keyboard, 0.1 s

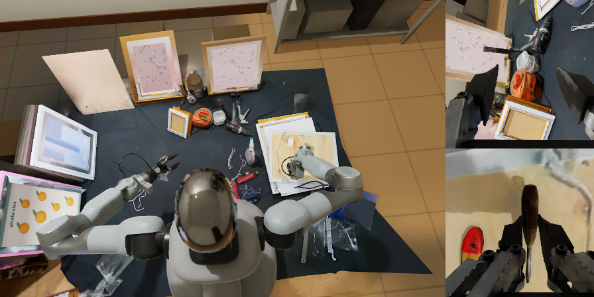R 401 1530 368, 0 100 0, -98 0 18, 15. L -260 1274 376, 69 37 62, 8 82 -57, 55. Camera 1605, -1 95 32, 100 2 0

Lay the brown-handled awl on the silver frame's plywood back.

R> f3 x15
